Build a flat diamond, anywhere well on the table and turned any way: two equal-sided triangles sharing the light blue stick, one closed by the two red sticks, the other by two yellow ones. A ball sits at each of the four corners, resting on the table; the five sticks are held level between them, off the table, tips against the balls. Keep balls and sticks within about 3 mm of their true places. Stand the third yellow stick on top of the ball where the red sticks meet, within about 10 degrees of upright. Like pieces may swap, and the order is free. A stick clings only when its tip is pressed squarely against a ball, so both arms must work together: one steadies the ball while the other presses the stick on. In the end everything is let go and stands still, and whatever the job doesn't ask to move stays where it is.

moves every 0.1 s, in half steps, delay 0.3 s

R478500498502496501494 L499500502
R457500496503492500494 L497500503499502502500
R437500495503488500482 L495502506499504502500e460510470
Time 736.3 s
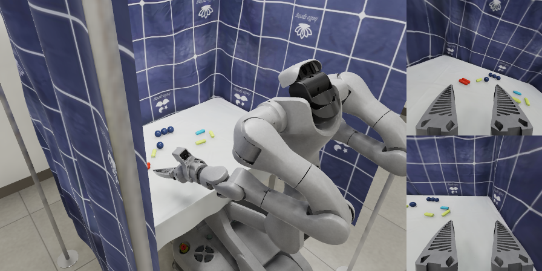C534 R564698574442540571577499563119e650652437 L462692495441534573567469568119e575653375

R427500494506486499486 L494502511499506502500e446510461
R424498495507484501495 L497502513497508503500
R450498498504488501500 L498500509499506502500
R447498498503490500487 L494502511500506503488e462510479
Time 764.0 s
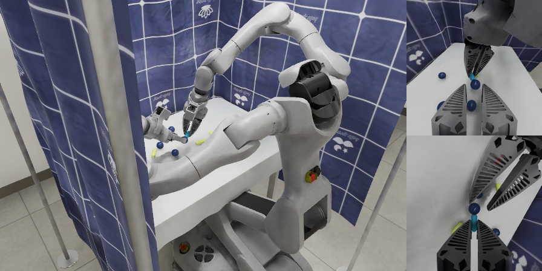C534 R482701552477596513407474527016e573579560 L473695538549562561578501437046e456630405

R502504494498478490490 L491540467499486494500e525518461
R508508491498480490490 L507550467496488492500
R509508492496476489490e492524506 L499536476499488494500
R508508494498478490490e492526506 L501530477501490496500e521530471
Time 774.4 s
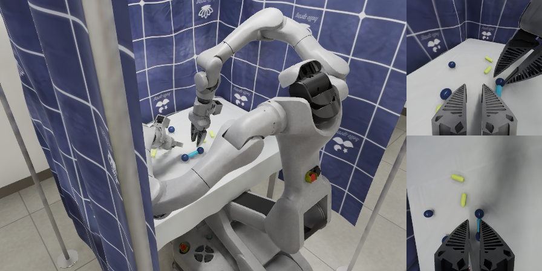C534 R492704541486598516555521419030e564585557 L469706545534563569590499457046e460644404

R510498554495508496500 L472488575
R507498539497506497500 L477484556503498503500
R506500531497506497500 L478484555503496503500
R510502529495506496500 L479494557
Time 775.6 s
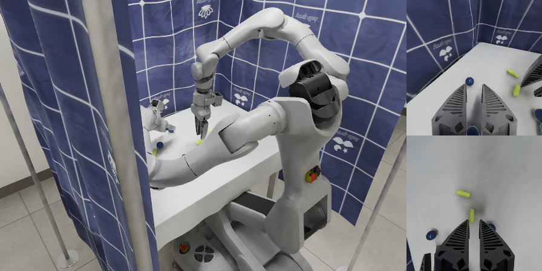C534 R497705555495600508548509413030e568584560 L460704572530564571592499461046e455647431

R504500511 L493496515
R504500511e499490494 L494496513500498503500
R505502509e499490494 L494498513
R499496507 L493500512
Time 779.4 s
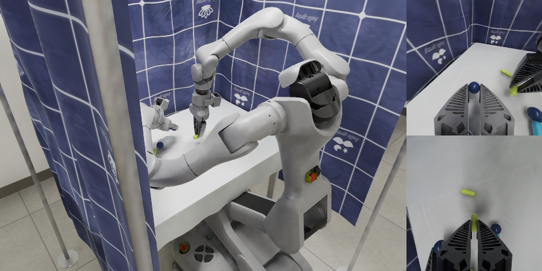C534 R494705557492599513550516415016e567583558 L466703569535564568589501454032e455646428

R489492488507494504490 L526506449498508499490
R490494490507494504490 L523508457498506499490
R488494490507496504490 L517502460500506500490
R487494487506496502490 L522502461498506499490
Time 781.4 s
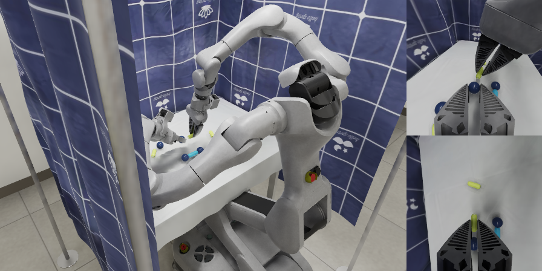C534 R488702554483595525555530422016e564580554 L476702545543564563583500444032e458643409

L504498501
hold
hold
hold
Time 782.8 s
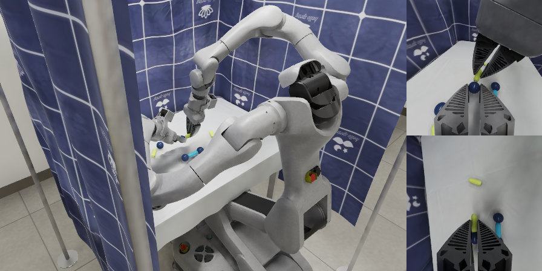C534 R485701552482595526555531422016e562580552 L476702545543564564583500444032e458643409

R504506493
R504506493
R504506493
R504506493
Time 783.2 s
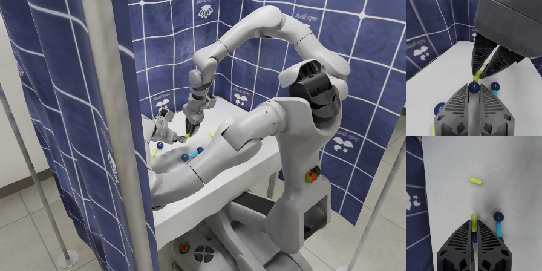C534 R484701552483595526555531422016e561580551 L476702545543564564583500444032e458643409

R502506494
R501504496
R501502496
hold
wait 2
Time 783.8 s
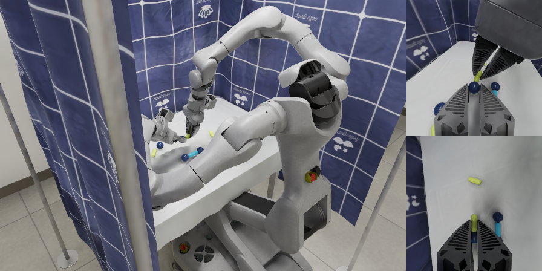C534 R485701551483595526555531422016e561580551 L476702545543564564583500444032e458643409

hold
hold
R500500497
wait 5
L500500500500500500517
L500500500500500500517
L500500500500500500512
R504500508
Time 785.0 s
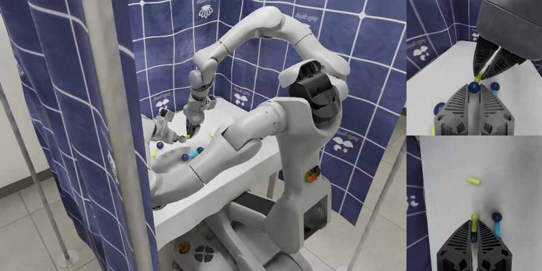C534 R485701551483595525555530422016e561580551 L476702545543564564583500444036e458643409

R504500508
R502498507
R502498507
R502498507 L497494495
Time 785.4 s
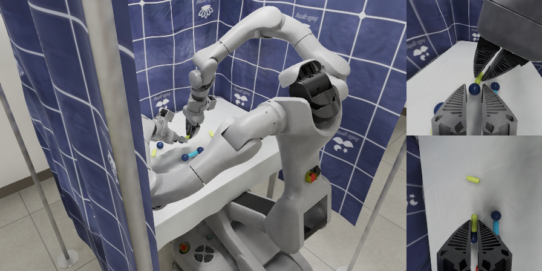C534 R485701550483595525555530422016e561580551 L476702545543564564583500444047e458643408

R501500506 L493490489
R500500503500506500490 L488480474
R502500501497512500490 L482474462
R500502497493524499490 L493498445500490500500
R498504493491532498490 L508524434500480500500
R498504496494522498490 L521546443494488498500
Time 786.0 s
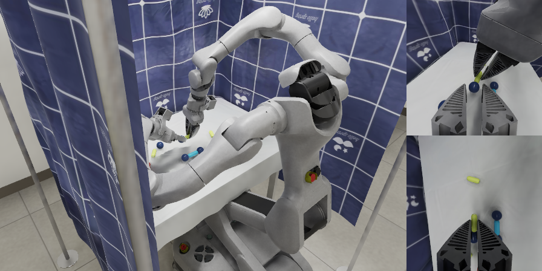C534 R484701550483595525552530420016e560581551 L473697541543563564583501444047e459640404

R498504496494522498490 L531556440494488495500
R498504493491530498490 L519536443500482497500
R497504495496522499490 L532548446495488493500e547530446
R497504495496520499490 L529546452496488492500e547536453
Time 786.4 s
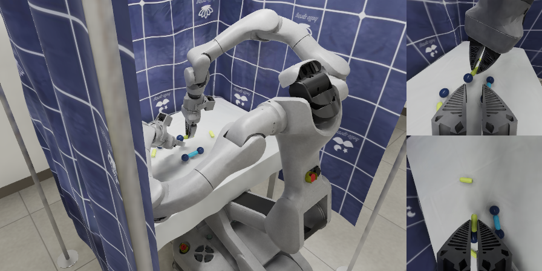C534 R484701549489597522535525410016e558583549 L472697533533562571589504455047e465638391

R498504493493524499490 L516530459500486497500
R498502496493524499490 L517532460498488496500
R497504495492528501490 L513526469498492496500
R496504492490534500490 L508520475498492499500
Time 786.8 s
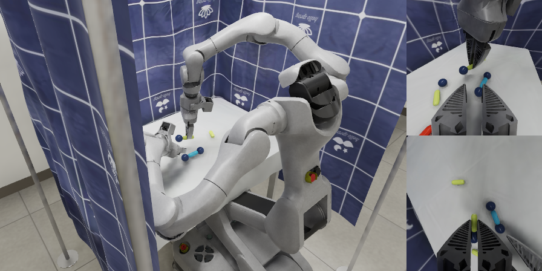C534 R483701548492598519519520404016e555584547 L476703524528561574593502463047e474642381

R492502491489538501490 L504512485
R492502491489538501490 L502510491
R491502492490536502490 L495506496
R489502491490536502490e501522514 L496504499
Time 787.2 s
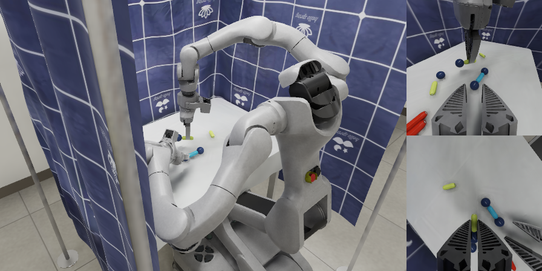C534 R482701546496599513495513401016e554586546 L478706519525560575595500468047e480645375

R487502494492538504490e506524521 L496504499
R488506490489538504490 L496504499
R489504491489538504490 L497504497
R491504495490538502490
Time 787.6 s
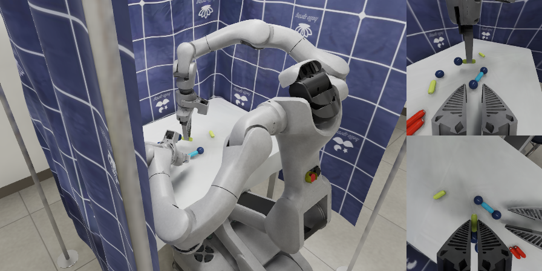C534 R481701545498600507468506405016e554588547 L478706519525561575595500468047e480645375

R491502498495530503490e513508521
R493500502497520503490e513508521
R497502495496510502490
R497502495
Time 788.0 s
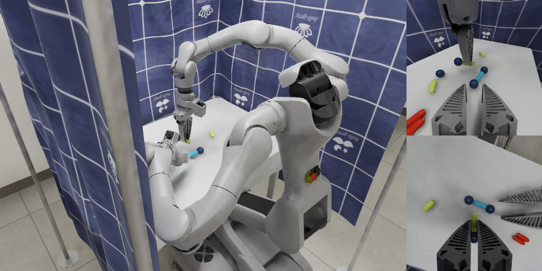C534 R480702544497600502446500416016e555589550 L478707519525561575595501468047e480645375

R495500493
R495500493
R498500496
hold
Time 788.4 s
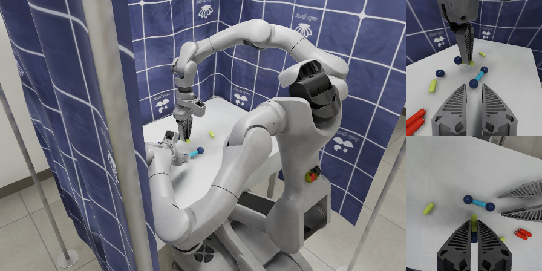C534 R480702544497600501443499418016e557590552 L478707519525561575595501468047e481645375

hold
hold
hold
hold
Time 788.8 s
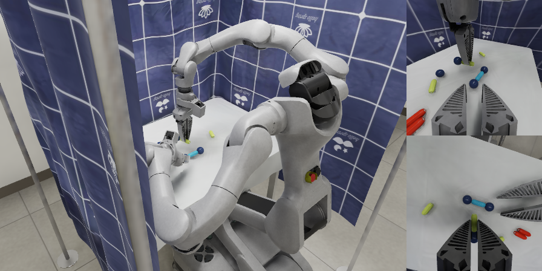C534 R479702543497600500443498418016e557590552 L478707519525561575595501468047e480645376

R498500499499506502490 L503518515
R497502497497512503490 L507536532
R496500499498524506490 L504526537
R494500501496534507490 L500512534
R495500503495538509490e530476520 L498502522
R493502505497540510490e530478520 L495494509
R492502501497540510490 L496496505500500500477
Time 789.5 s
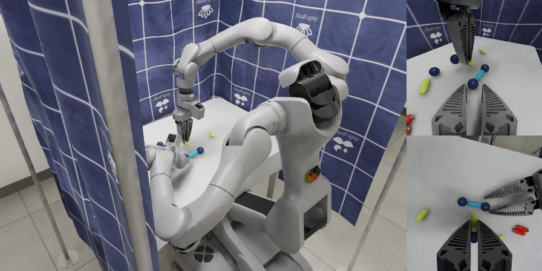C534 R479703540493600497431493428016e560587553 L480714524525562575595499468047e478647379

R492502501495538509490 L499496504500500500477
R492506501495538509490 L500496503500500500491
R493510502497538510490 L503498503500500500493
R498518506499528507490 L504498501501500498493
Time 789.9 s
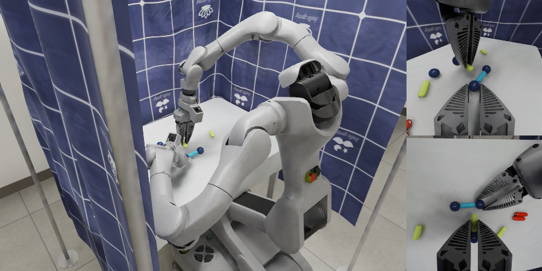C534 R477704539486599496414486451016e564584556 L479714525525562575595500469032e477648380

R501520511500516503490 L504498501501502498493
R501520508500510503490e502514510
R502522504499508502490e502516510
R500516500499506502490
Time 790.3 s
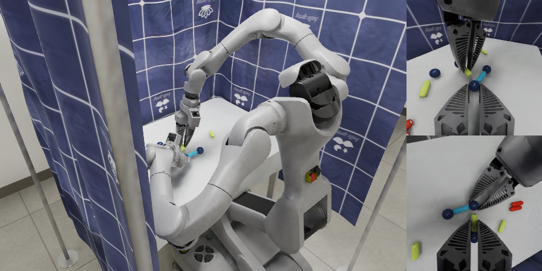C534 R476707538480598497407480469016e566582557 L479714525525561575595500468032e477648380

R500510500
R502510501
R502512501
R500514503
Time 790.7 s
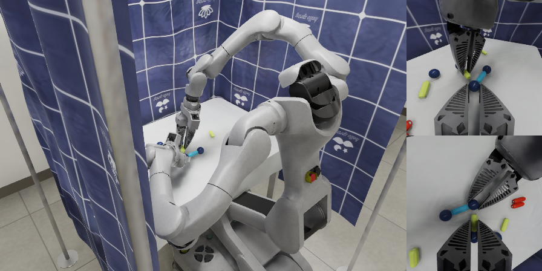C534 R476710539479598497406479473016e566584558 L479714525525561575595500468032e477648380

R502514504
R502512507
R502508507
R502506507
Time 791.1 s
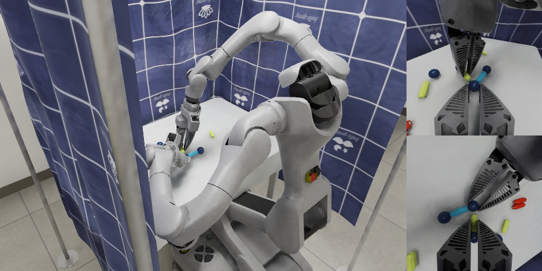C534 R476712538479598497406479474016e566585558 L479714525525561575595500468032e477648380

R502504507
R502504507
R502502504
hold
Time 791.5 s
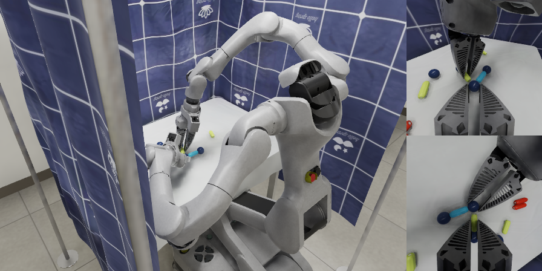C534 R476712538479598497406479473016e565585558 L479714525525561575595500468032e477648380

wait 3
R503498497
R504498493
R504496493
R500494490
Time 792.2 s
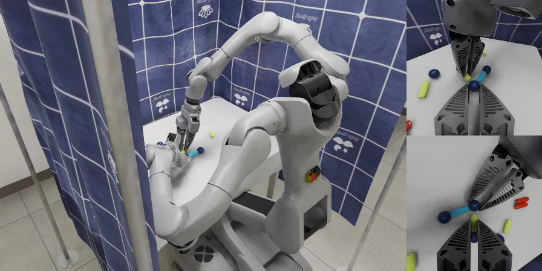C534 R476713538479598497406479473016e565585558 L479714525525561575595500468032e477648380

R500494487
R499494486
R496494489
R494492492
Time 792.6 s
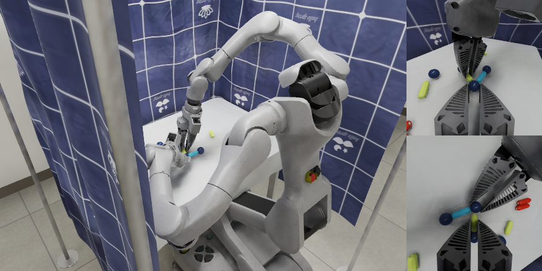C534 R478713537480598498406480473016e566584558 L479714525525561575595500468032e477648380

R492492494
R494492492
R494492492
R495494496
R495496496
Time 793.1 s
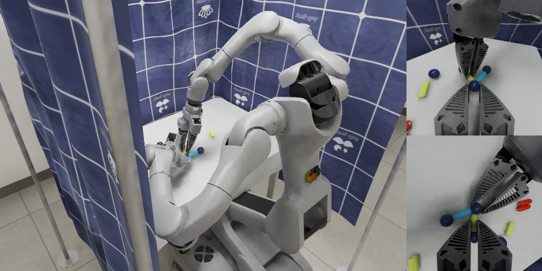C534 R478713537480598498406480473016e565584557 L479714525525561575595500468032e477648380

R497498497
hold
hold
hold
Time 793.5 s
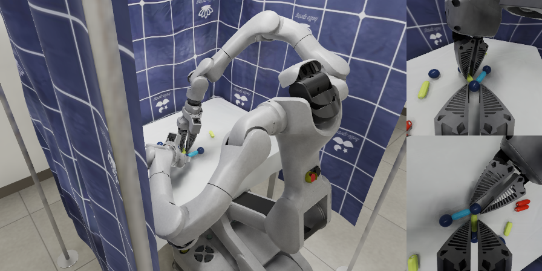C534 R477713536479598498406480473016e565584557 L479714525525561575595500468032e477648380

R500498497
R500498497
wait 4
R498500499500502500516
R498500499500502500516
R500500500500500500513
R502502507
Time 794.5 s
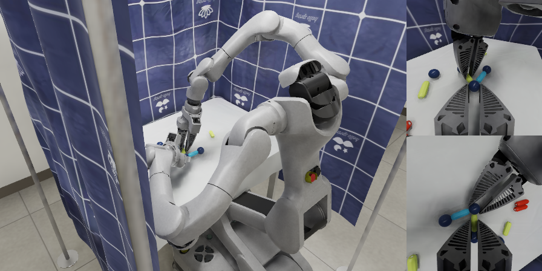C534 R477712536479598498406479474018e565584557 L479714525525561575595500468032e477648380

R502502507
R502502507
R503502505
R507478504
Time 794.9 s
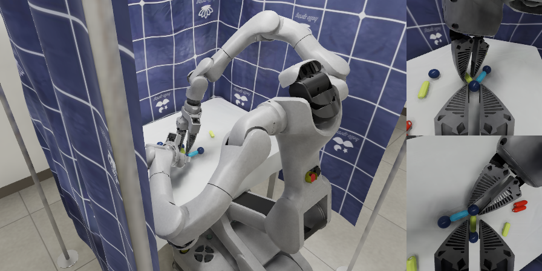C534 R477712535479598497406479474030e566583557 L479714525525561575595500468032e477648380

R510456503
R525454523500500497500
R539464537499500494500
R541474544501500493500
R540486546501500493500e533502522
R544498554501500493500e532512527
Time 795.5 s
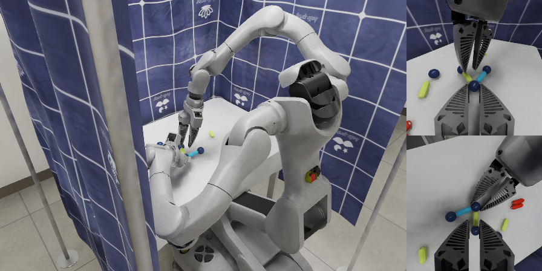C534 R482705540481598498405481474030e570579559 L479714525525561575595500468032e477648380

R548506552499502492500
R537508533498500493500
R535506534498500493500
R543508546500500490500
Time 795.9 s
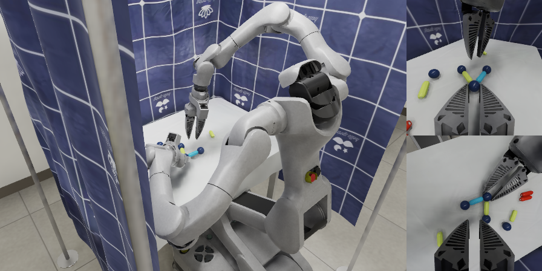C534 R490703551486599499404486474030e577578562 L479714525525561575595500468032e477648380

R548510555500500490500
R535508534499500494500e522518518
R535506534499500494500e523520519
R536506535498502493500
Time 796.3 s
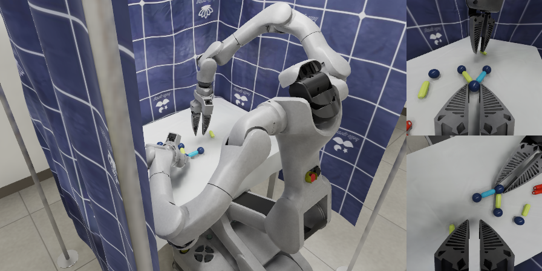C534 R498704560491600500404491474030e581580565 L479714525525561575595500468032e477648380

R535508536498502493500
R531508531499500494500
R525506523499500494500
R517506511
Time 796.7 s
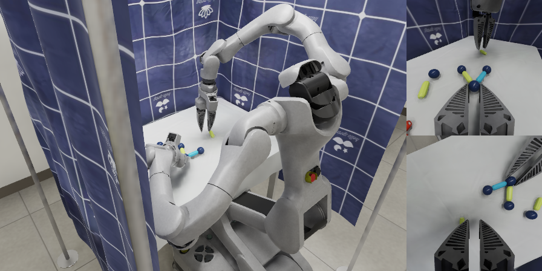C534 R504705568495600500403495475030e584582568 L479714525525561575595500468032e477648380

R514506509
R517506511498500496500
R517506511
R515506507
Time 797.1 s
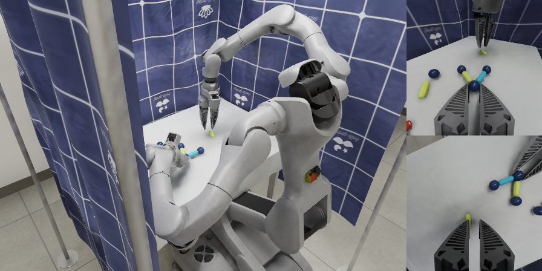C534 R507705572497600500403497475030e586583569 L479714525525561575595500468032e477648380

R513506506
R512506507500498497500
R512506507
R513506506
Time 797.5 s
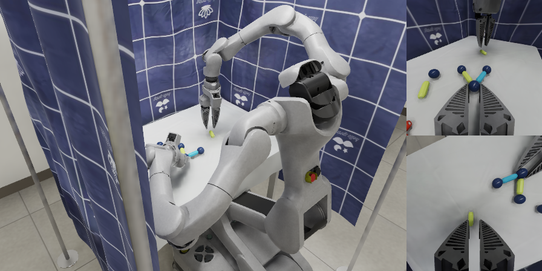C534 R509705574498600500403498475030e587583569 L479714525525561575595500468032e477648380

R510506503500500497500
R507504501
R506504499
R505504497e502512504
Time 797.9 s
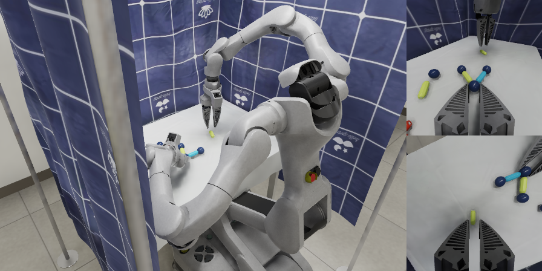C534 R510705576499600500403499475030e588584569 L479714525525561575595500468032e477648380

R505504497
R501504496
hold
hold
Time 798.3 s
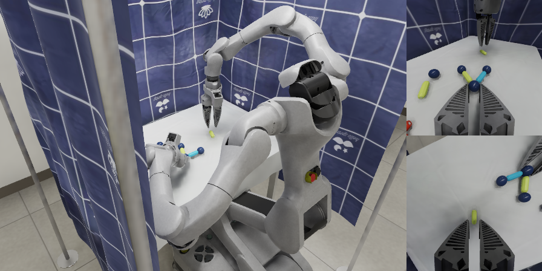C534 R511706576499600500403499475030e588584570 L479714525525561575595500468032e477648380

hold
hold
hold
hold
R500516500
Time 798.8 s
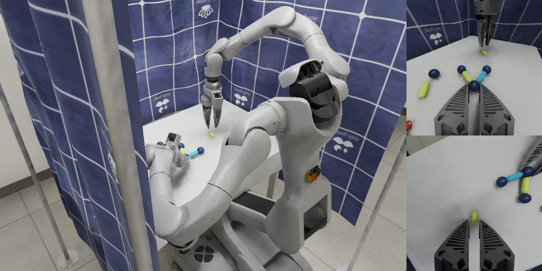C534 R511706576500600500403500475030e588585570 L479714525525561575595500468032e477648380

R500532500500502500500
R500544497
R501550498
R506542499
R506530499
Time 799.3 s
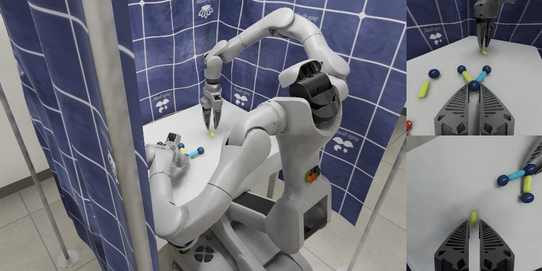C534 R510710575499600500403499475030e587587571 L479714525525561575595500468032e477648380

R504516501500502500480
R503508503500502500480
R502504501498500499492
R503504500498500499493
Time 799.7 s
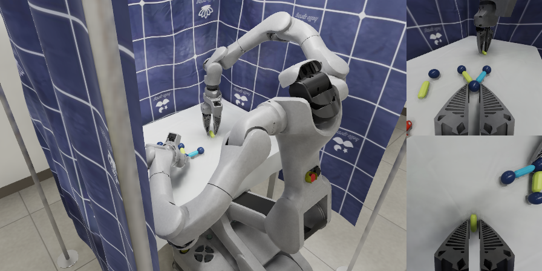C534 R511716575499600500403499476018e586590571 L479714525525561575595500468032e477648380

R505504497500500497493
R505502497500500500494
R505502497
R505502497
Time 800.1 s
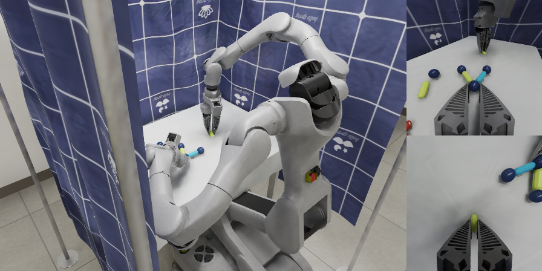C534 R510716576499600500403499476017e586590571 L479714525525561575595500468032e477648380

R504484498
R504464498
R489446485498486499490e503486497
R471436469500472500490e491488492
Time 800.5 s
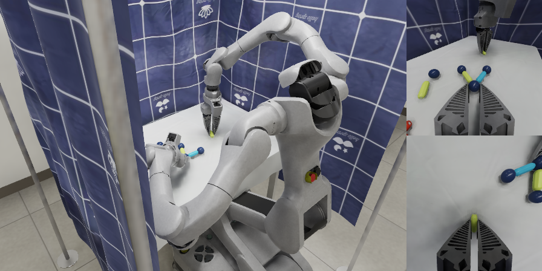C534 R511716575499600500403499476016e586590571 L479714525525561575595500468032e477648380

R465460458500464500490
R463482454500460500490
R464494450500458500490
R464498447500458500490
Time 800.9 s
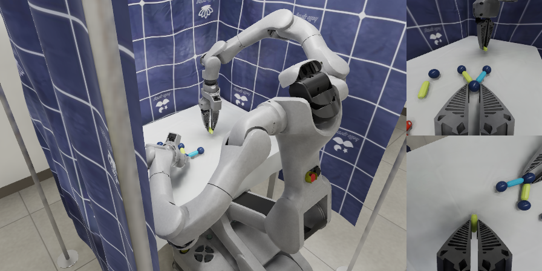C534 R507706570500600500408500461016e584588570 L479714525525561575595500468032e477648380

R462498445498458499490
R462498445498458499490
R462498445498458499490
R463498444498458499490e457534483
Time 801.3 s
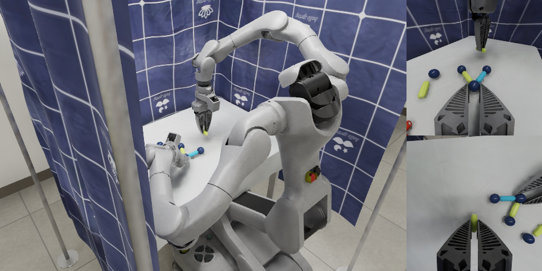C534 R499705561500600501423500436016e576590567 L479714525525561575595500468032e477648380

R465500445497460500490e457536480
R473504452498464499490
R482502465498476499490
R484506469498480499490
